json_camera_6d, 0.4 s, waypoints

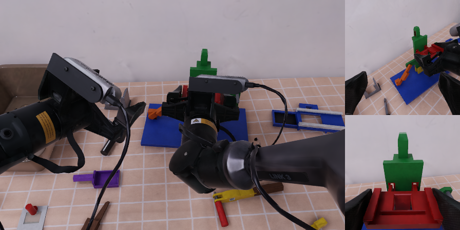R 60 -46 595, 10 -53 84, 99 7 -8, 78. L -94 -38 476, 55 -35 76, 78 54 -31, 100. Camera 543, -3 -68 -73
{"right": {"position": [0.060, -0.046, 0.595], "rotation": [0.020, -0.846, -0.533, 0.994, 0.072, -0.077], "gripper": 0.078}, "left": {"position": [-0.094, -0.038, 0.476], "rotation": [0.301, -0.761, -0.575, 0.780, 0.543, -0.310], "gripper": 0.100}}

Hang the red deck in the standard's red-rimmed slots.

{"right": {"position": [0.060, -0.046, 0.599], "rotation": [0.021, -0.849, -0.529, 0.995, 0.070, -0.071], "gripper": 0.067}, "left": {"position": [-0.095, -0.038, 0.476], "rotation": [0.304, -0.760, -0.574, 0.780, 0.545, -0.308], "gripper": 0.100}}
